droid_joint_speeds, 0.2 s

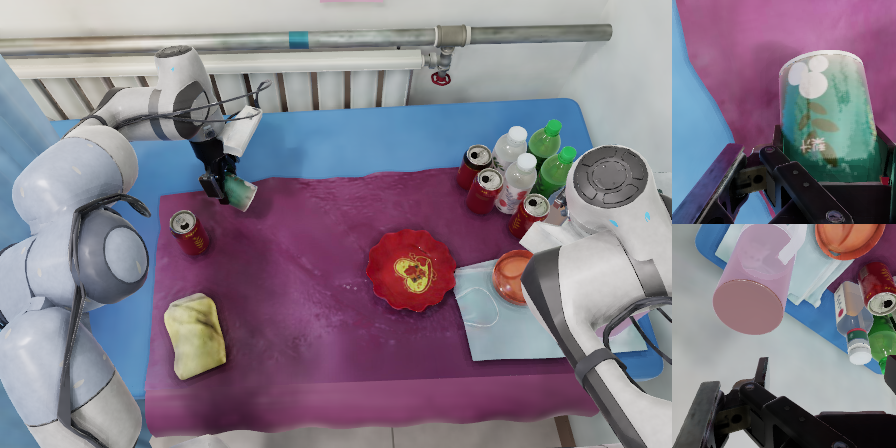R joints 2 -47 1 -153 -27 117 61, 363 -377 360, 23 -40 -89, 75 65 -10, 88. L joints 26 47 -34 -84 17 106 -88, 629 276 83, -31 -13 -94, -93 23 28, 64. Camera 1 42 1142, 45 0 -89, -4 -100 -2

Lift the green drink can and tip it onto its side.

[0.22, -0.25, -0.32, 0.00, 0.02, 0.04, -0.73, 0.00, 0.31, 0.13, -0.23, -0.15, -0.35, 0.20, 0.52, 0.28]
